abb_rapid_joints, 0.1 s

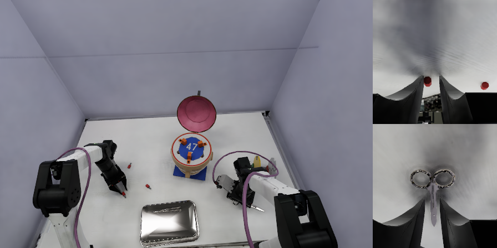R joints 5 88 42 -41 -4 -56, 220 -301 13, 4 7 -100, 89 -46 0, 22. L joints -1 119 78 -58 8 -37, 305 254 12, -17 -14 -98, 60 -80 1, 25. Camera -46 -53 878, 65 -1 -76, -4 -100 -2
T_ROB_R: MoveAbsJ [5.3,88.0,42.3,-40.6,-3.9,-56.5], vmax, fine, tool0;
T_ROB_R: g_MoveTo 22.4;
T_ROB_L: MoveAbsJ [-1.2,118.6,77.8,-57.8,7.9,-37.1], vmax, fine, tool0;
T_ROB_L: g_MoveTo 24.6;

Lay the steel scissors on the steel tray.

T_ROB_R: MoveAbsJ [5.3,88.0,42.3,-40.6,-3.9,-56.4], vmax, fine, tool0;
T_ROB_R: g_MoveTo 21.9;
T_ROB_L: MoveAbsJ [-1.1,118.9,76.8,-58.6,8.2,-35.9], vmax, fine, tool0;
T_ROB_L: g_MoveTo 24.3;
